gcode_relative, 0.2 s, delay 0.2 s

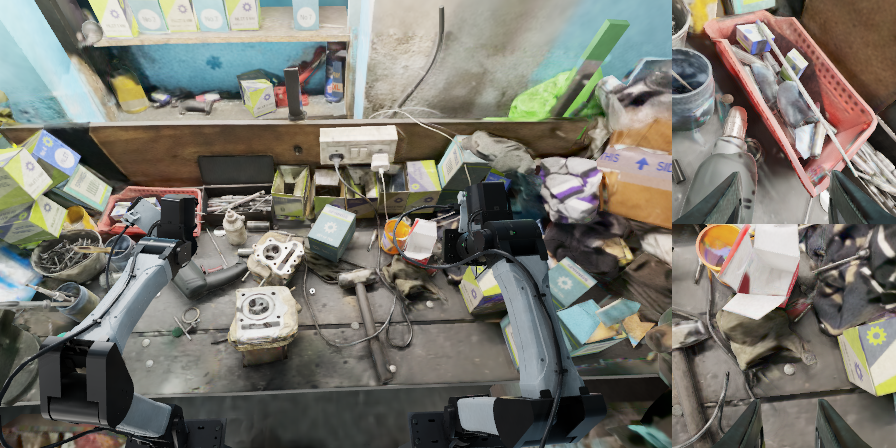R 309 -301 268, 45 -2 -89, -8 -100 -2, 28. L 425 356 204, 64 52 -56, 75 -59 31, 43. Camera -98 -24 965, 57 -3 -82, -3 -100 1

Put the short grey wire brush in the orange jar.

T1 G91 G1 X8.9 Y11.2 Z-11.0 A-0.2 B0.2 C-1.3 S27.0
T2 G91 G1 X0.2 Y-9.5 Z4.2 A-2.5 B-0.2 C-2.2 S44.5
